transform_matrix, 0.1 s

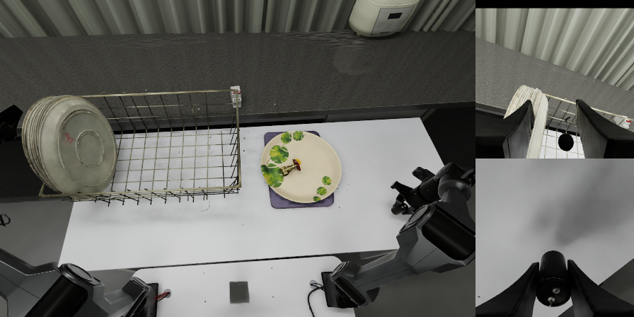R 210 -541 71, -3 3 -100, -76 -65 0, 28. L 352 471 454, 96 -5 -29, 4 -95 31, 46. Camera 4 5 865, 47 -3 -88, -6 -100 0
right matrix: 0.654 -0.756 -0.029 0.210 -0.756 -0.654 0.035 -0.541 -0.045 -0.001 -0.999 0.071; gripper: 0.028
left matrix: 0.288 0.039 0.957 0.352 0.310 -0.949 -0.054 0.471 0.906 0.312 -0.285 0.454; gripper: 0.046

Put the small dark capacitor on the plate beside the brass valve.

right matrix: 0.654 -0.756 -0.026 0.211 -0.756 -0.654 0.029 -0.543 -0.039 0.001 -0.999 0.079; gripper: 0.000
left matrix: 0.288 0.039 0.957 0.352 0.311 -0.949 -0.055 0.471 0.906 0.313 -0.286 0.454; gripper: 0.047
